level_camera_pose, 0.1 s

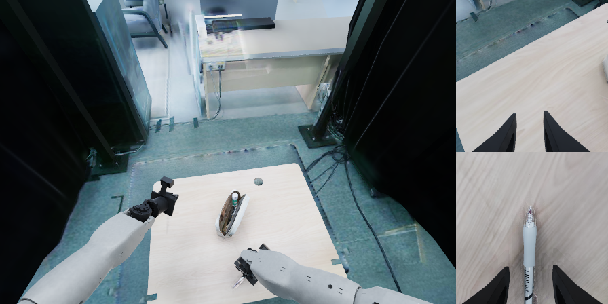R 91 1012 191, 7 99 7, 68 0 -73, 39. L -217 842 435, 30 65 70, 92 0 -40, 24. Base. Camera 1036, 0 78 62, 100 -1 0
R523753298507599507568500427039 L446710359530565570592500460024 B500500500

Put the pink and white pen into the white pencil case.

R523754298508599507568500426032
